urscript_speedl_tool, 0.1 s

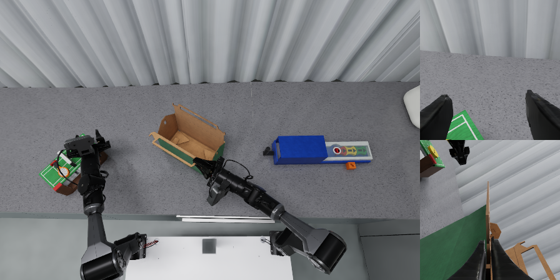R -39 828 258, -85 -1 53, 25 -89 38, 2. L -457 862 372, -37 30 88, 93 14 35, 63. Camera 1056, 0 92 38, 100 0 0

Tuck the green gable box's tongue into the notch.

speedl(in_tool([0.032, -0.074, 0.002, -0.05, -0.01, -0.31]), a=5) # right
rq_move(255) # right
speedl(in_tool([-0.015, -0.098, -0.018, 0.40, -0.22, -0.22]), a=5) # left
rq_move(108) # left
